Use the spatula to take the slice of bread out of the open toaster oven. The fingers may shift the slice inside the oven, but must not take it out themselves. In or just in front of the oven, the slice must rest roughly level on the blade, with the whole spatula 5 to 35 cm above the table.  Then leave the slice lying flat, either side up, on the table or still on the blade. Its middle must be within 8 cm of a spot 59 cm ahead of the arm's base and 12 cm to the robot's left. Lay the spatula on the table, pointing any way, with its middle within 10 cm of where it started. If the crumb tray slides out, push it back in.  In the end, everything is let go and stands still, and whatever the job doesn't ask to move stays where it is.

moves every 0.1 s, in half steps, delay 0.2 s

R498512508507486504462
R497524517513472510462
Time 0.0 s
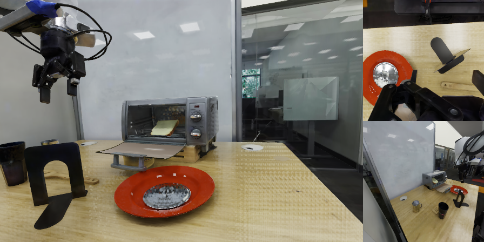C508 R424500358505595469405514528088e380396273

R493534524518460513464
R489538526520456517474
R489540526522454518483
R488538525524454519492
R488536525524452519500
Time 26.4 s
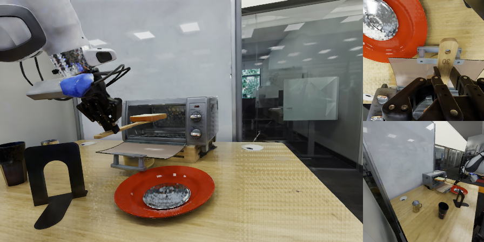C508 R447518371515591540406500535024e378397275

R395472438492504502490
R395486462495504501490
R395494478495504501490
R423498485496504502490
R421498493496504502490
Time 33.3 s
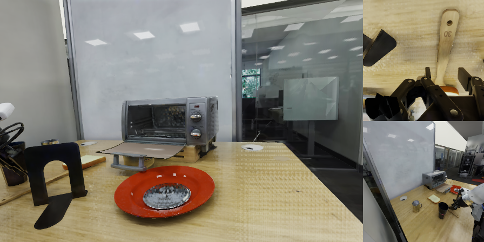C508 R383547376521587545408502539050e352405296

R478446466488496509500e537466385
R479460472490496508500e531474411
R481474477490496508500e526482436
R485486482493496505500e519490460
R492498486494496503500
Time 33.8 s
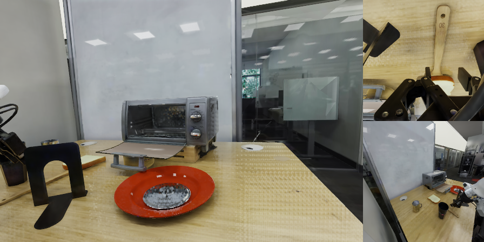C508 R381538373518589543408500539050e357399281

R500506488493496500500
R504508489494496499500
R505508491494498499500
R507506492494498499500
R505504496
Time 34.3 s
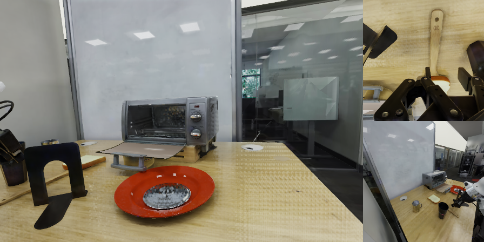C508 R380538371516590542407499538050e359398277

hold
hold
R500498504
R500496504
R500496504
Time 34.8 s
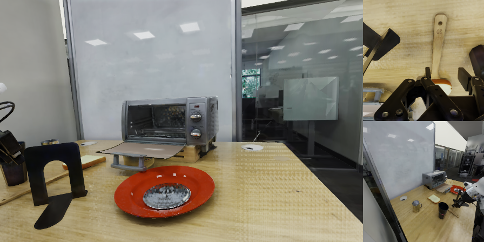C508 R380539370516590540407500537050e359398277

hold
hold
hold
hold
hold
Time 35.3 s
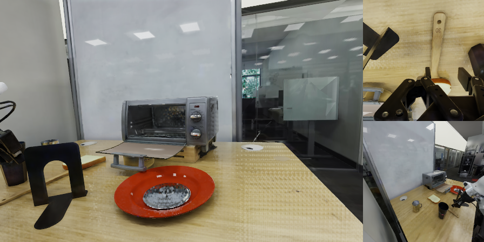C508 R380538371516590540407500537050e359398277

hold
hold
hold
hold
hold
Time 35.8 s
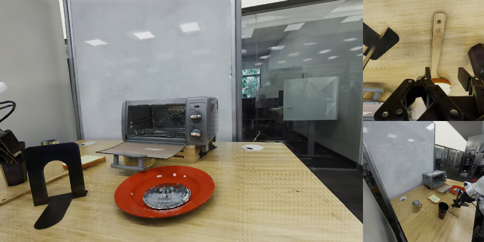C508 R380538371516590540407500537050e359398277

hold
hold
hold
hold
hold
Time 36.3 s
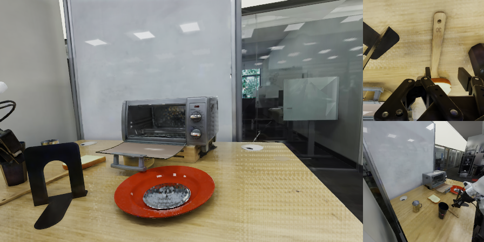C508 R380538371516590540407500537050e359398276

done
